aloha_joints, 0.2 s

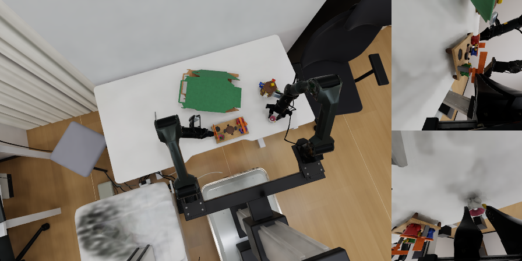R joints -4 132 -51 23 33 10, 231 -282 39, -28 20 -94, -58 -82 0, 40. L joints -1 145 -54 -77 63 90, 233 102 82, -23 -87 -44, -11 -42 90, 0. Camera 42 257 1255, 20 -6 -98, -29 -96 0
[-0.021, 2.524, -0.940, -1.345, 1.099, 1.566, 0.00, -0.065, 2.298, -0.889, 0.396, 0.580, 0.175, 0.40]

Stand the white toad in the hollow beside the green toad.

[-0.021, 2.524, -0.940, -1.345, 1.099, 1.566, 0.00, -0.054, 2.288, -0.878, 0.386, 0.574, 0.188, 0.33]
